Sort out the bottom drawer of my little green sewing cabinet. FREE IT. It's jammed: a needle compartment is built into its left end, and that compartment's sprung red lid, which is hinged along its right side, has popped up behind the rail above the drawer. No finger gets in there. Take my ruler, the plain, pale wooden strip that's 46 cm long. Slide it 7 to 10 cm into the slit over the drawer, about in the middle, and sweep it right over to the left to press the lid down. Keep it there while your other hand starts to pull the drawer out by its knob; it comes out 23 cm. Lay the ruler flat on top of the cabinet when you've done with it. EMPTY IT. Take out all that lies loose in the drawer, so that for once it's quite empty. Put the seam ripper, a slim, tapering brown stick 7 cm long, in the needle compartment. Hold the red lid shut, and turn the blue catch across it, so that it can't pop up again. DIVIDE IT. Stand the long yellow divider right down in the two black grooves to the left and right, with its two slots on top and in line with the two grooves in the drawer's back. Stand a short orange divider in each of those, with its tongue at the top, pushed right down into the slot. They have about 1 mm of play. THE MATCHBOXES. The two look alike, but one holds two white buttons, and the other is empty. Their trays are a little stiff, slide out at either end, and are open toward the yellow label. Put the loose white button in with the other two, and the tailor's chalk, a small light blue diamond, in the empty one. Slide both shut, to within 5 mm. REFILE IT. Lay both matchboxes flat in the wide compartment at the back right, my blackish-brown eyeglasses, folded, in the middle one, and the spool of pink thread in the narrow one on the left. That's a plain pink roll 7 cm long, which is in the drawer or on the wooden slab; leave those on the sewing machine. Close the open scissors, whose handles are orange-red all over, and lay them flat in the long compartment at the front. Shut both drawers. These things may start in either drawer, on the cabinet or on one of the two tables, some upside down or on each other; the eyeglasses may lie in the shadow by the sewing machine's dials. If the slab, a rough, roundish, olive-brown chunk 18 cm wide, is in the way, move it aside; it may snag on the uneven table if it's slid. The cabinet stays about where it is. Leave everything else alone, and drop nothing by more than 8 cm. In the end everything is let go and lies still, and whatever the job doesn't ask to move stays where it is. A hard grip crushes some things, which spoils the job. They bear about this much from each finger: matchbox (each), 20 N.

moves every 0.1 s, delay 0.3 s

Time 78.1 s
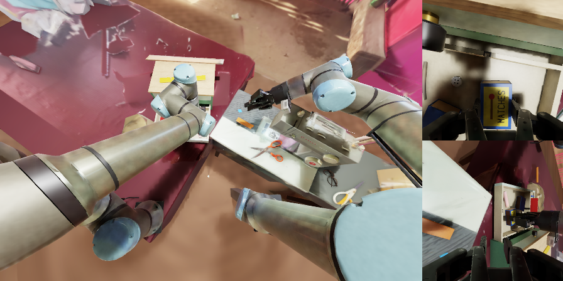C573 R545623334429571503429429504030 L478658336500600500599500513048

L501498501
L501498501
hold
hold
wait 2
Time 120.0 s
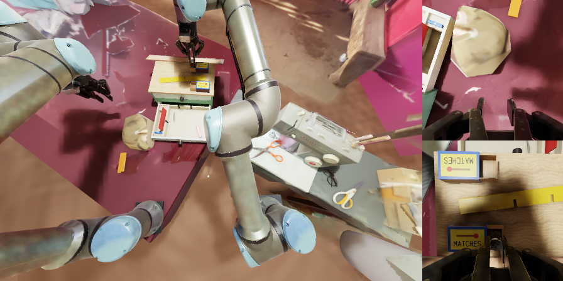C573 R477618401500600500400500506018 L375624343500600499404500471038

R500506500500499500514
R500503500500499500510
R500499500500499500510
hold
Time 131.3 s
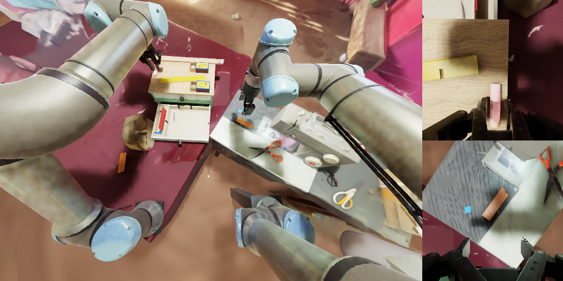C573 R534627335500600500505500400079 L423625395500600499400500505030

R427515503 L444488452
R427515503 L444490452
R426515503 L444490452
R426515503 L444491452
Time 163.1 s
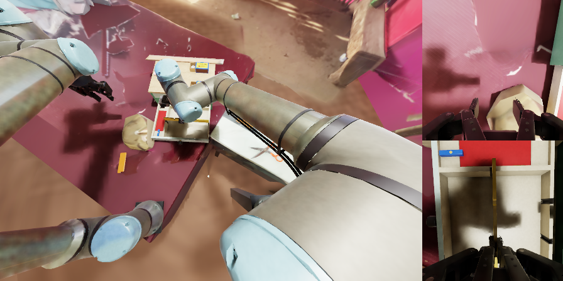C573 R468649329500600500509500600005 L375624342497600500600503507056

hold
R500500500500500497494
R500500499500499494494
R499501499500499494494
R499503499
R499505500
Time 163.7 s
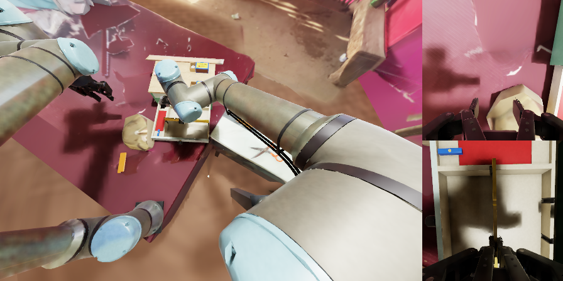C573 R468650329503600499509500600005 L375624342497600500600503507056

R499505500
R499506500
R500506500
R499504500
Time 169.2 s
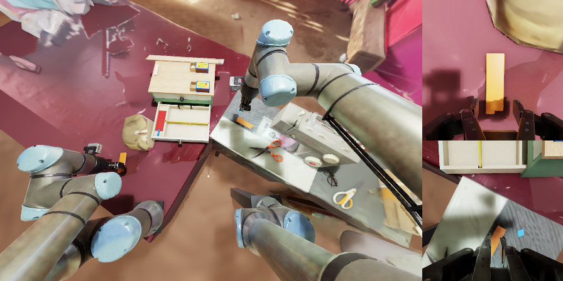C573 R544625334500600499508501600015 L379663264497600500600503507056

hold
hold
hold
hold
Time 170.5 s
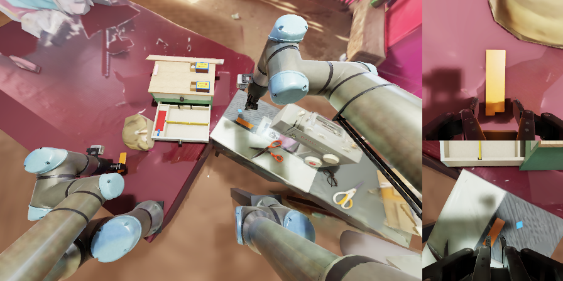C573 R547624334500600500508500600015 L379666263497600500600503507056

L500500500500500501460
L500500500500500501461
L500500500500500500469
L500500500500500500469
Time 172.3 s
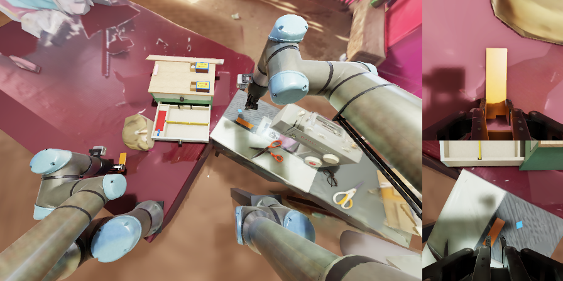C573 R547624334500600500508500600015 L379667262497600500600503508031

L499463502
L502449511501492498490
L505445520501484496490
L522460532499466491490
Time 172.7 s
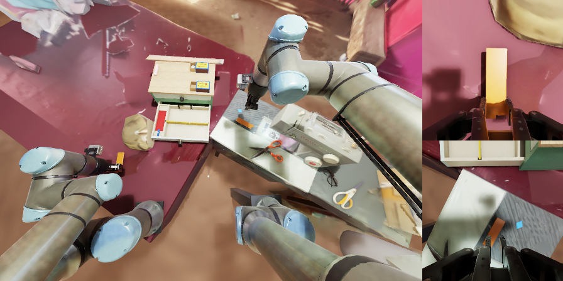C573 R547624334500600500508500600015 L379658263497600500600503508031

L537479536498455488490
L550494538495447486490
L552493537493448486490
R493501498500504503510 L554493537490448487490
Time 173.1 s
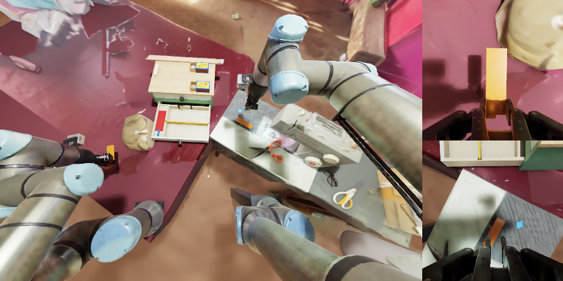C573 R547624334500600500508500600015 L386644272506600499590495542031

R486502496500509505510 L554492537488448487490
R466504489499520511510 L555492536486449487490
R451505484498529514500 L554492536484450487490
R435506479496537519500 L555492536481451487490
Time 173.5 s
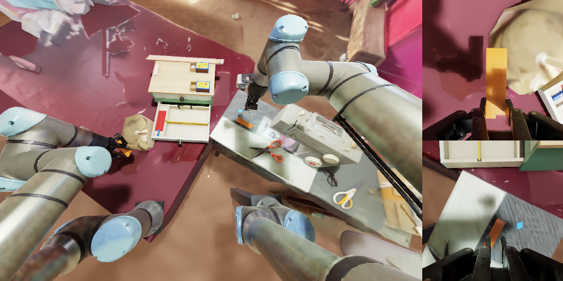C573 R545624333497600500513501599025 L405642285524597498543491590031

R431507478493540521500 L555492536479451487490
R428508476490541522500 L556492535477452487490
R427508476487540522500 L556492535475453487490
R427507476484539522500 L556492535472455487490
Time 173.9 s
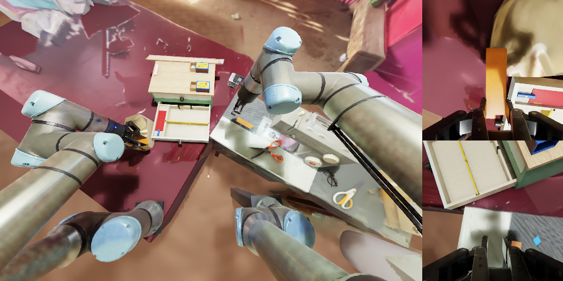C573 R524627327476597501552512585025 L425639298542591497480512597031

R427507476481538523500 L555493535470456487490
R429508476479536522500 L554494534469459488490
R431509477478533521500 L552495533469462488490
R442509481480526517500 L543500528473469490490
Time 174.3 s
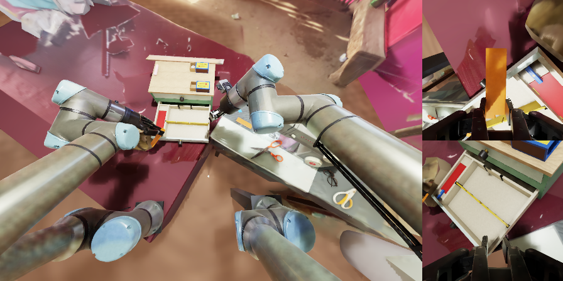C573 R497629318450586503578544545025 L446637310558582496437548561031

R451509484482520515500 L535505523477475492490
R468510491489511509500 L519512513488487496490
R478511495494505504500 L509515506495495498490
R491508499 L500511501
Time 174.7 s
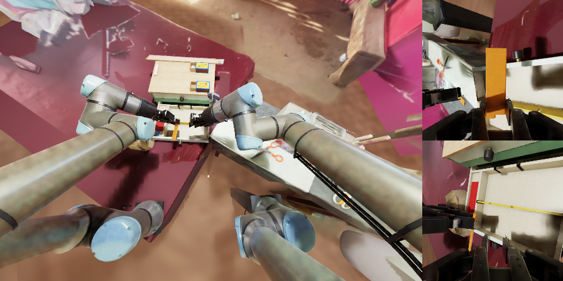C573 R475632312432573504573568503025 L462637320569572496429569510031

R496504499 L500505500
hold
hold
hold
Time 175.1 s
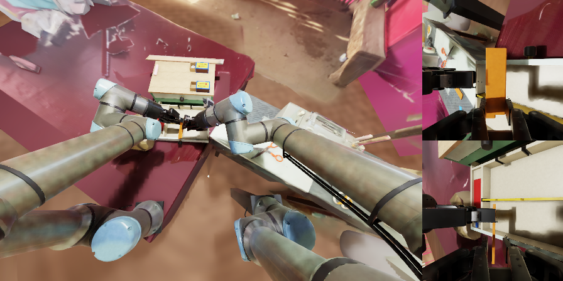C573 R470634310429571503571571496025 L464640321571571496430571504031

R496504501
R493508501
R488512501
R487513500
R488512500
R491509501
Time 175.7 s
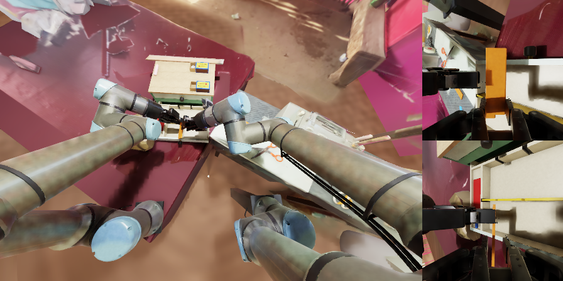C573 R468636310430571503571571496025 L464640321571571496430571504031

R495505501500500500474
R497502500500500500474
R499501500500500500475
R500501500500500500491
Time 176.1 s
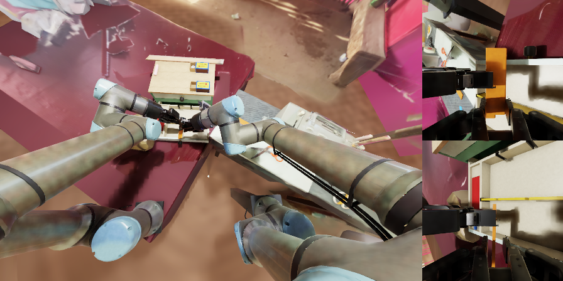C573 R464640311430571503571571496025 L464640321571570496430571504031

R500501500500500500495
R500501500500500500495
R500501499500500500495
hold
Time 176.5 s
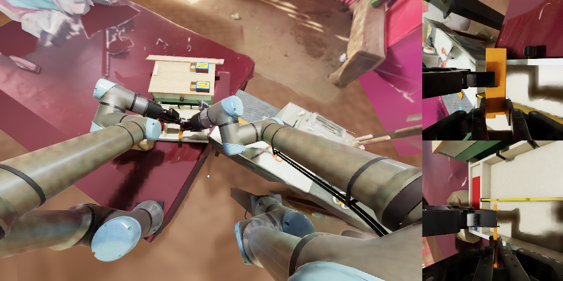C573 R464640311429571504571571497005 L464640321571571496430571504031

hold
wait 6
L500499500500500500519
L500499500500500500519
L500500500500500500519
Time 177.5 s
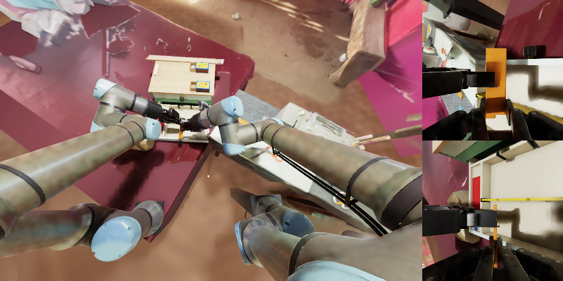C573 R464640311429571504571571497005 L464640321571571496430571504031

L500500500500500501513
hold
hold
hold
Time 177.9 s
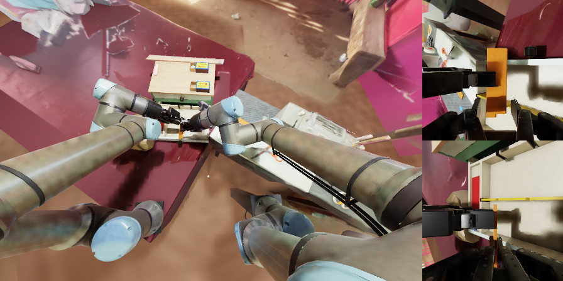C573 R464640311429571504571571496005 L464640321571570496430571504050

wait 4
L493494501
L486487501
R500500503504496498495 L467481511
R501500505509491497495 L452481521
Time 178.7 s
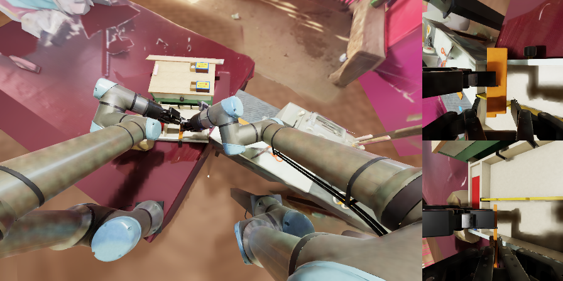C573 R464640311429571504571571496005 L464640321570571495429570503050

R502500511519479492495 L440486533
R503500515526470489495 L438493536
R503500519531462486495 L438497538
R504500519531460486495 L437497539
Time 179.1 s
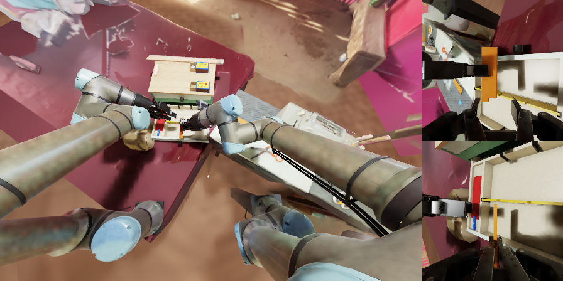C573 R465641312432573503573567511005 L449633328570571496429570504050

R504501519529457486495 L438497539
R504501519528456486495 L437497539
R503501519525455487495 L438497538
R503501518524454487495 L437497539
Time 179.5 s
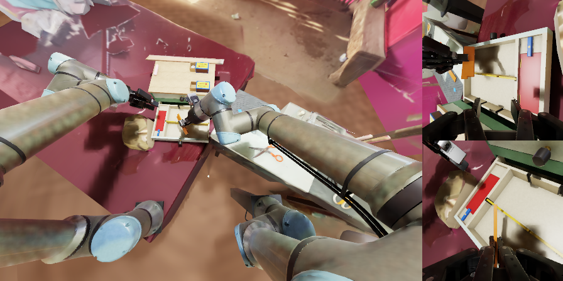C573 R466641318445583503562539568005 L426632342570571496429570504050

R504500519521453487495 L444497535
R504500519521453486495 L450498531
R504501519518452486495 L466499520
R503501518516451487495 L477500514
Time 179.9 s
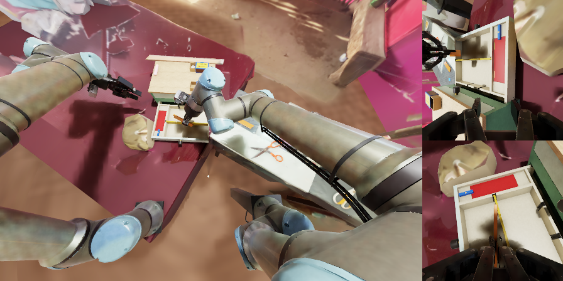C573 R467641325459591501515505599005 L403630356570571496429570504050

R504501519513450487495 L490501505
R504501519512450487495 L496501503
R504502520510449487495 L500501500
R504502520508449487495
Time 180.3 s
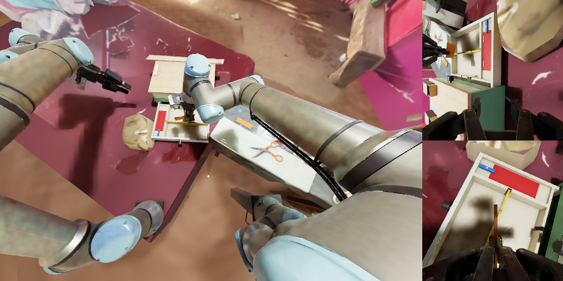C573 R469642332475597500454487588005 L394630363570571496429570504050

R504504520505450488495
R504504520504452488495
R502509518502465491495
R501513515501477494495
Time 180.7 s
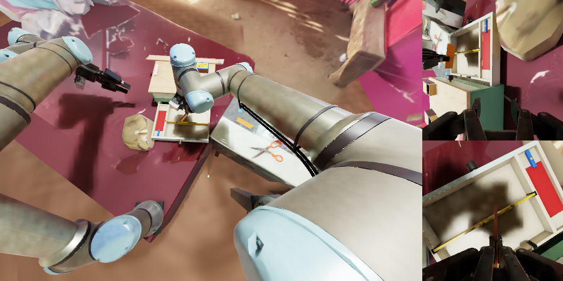C573 R471642339491600500409492540005 L394630363570571496429570504050

R501515509500490498495
R501513505500496499495
R500507503
R501504502
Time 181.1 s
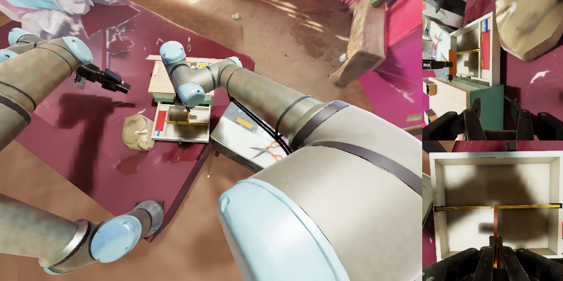C573 R471647344500600500400500505005 L394630363570571496429570504050

hold
hold
hold
R500501501
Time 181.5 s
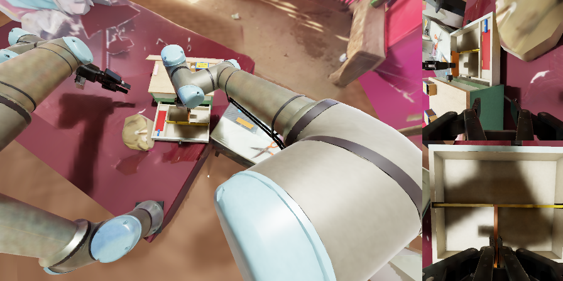C573 R471648345500600500400500506005 L394630363570571496429570504050

R500503501
R500505501
R500506500
R501506500
R501506500
R501506500
R500506500
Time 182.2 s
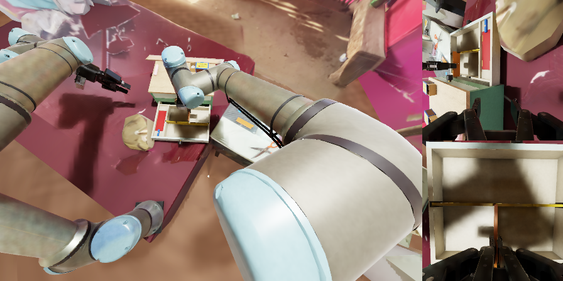C573 R471650345500600500400500506005 L394630363570571496429570504050

R500505499
R500505500
R500504499
R500503500
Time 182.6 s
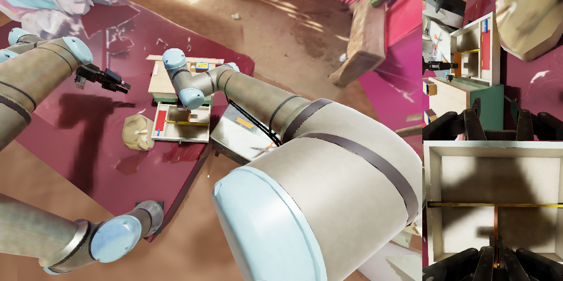C573 R471652345500600500400500506005 L394630363570571496429570504050

hold
hold
hold
hold
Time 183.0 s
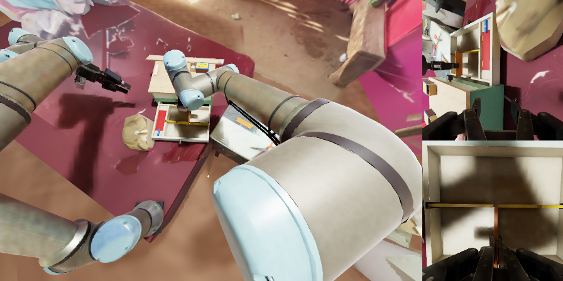C573 R471653345500600500400500506005 L394630363570571496429570504050

R500502500
R500504500
R500506500
R500507500
R500507500
R500507499
R500507499
R500506499
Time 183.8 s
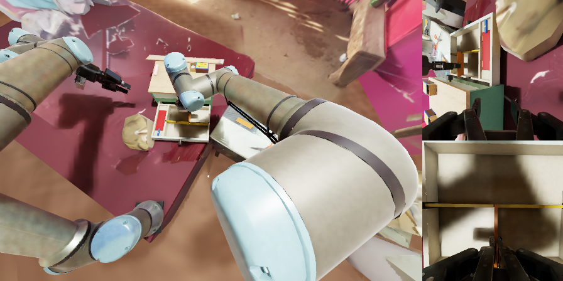C573 R471655345500600500400500506005 L394630363570571496429570504050

R500504500
hold
hold
hold
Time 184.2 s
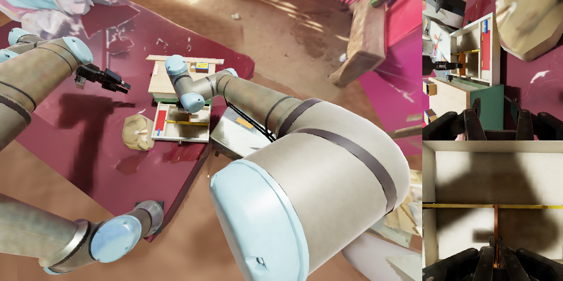C573 R471657345500600500400500506005 L394630363570571496429570504050

hold
R500502500
R500504500
R500505500
R500505499
R500503499500500500514
R500502500500500500511
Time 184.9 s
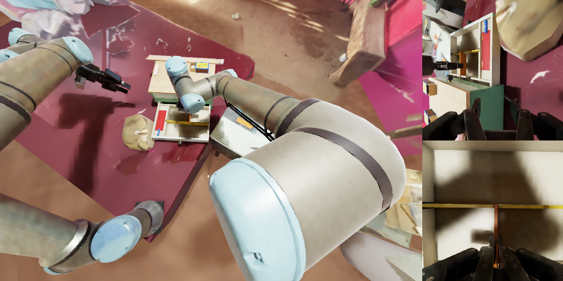C573 R471658345500600500400500506005 L394630363570571496429570504050

R500501500500500500511
hold
hold
hold
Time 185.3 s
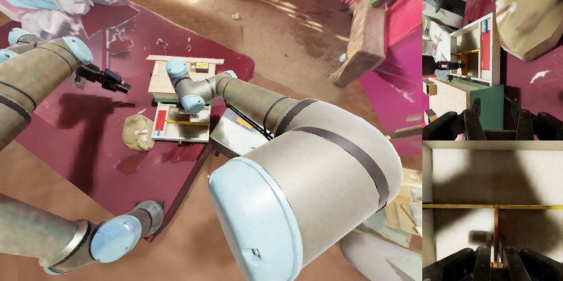C573 R471659345500600500400500506016 L394630363570571496429570504050

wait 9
R500496499
R500492499
R500485495
R499481493
R510473487500507500539
R522469481500515500539
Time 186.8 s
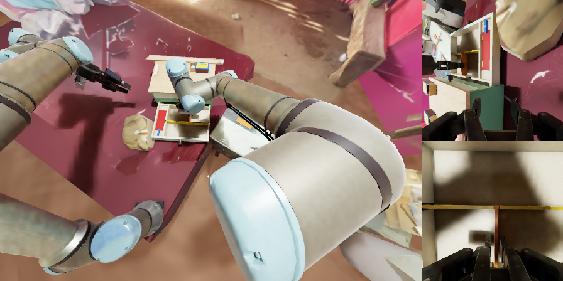C573 R472658344500600500400500506016 L394630363570571496429570504050

R547478482500531500539
R562491486500540500525
R573504491500547500512
R572506492500547500500
